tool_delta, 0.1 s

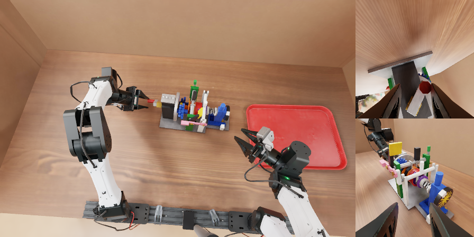R 238 688 235, -71 17 68, 69 0 72, 39. L -127 795 419, 74 67 13, 10 -30 95, 38. Camera 868, 1 92 40, 100 -2 0

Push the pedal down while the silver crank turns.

R500500500500500500501 L493511477496502506501
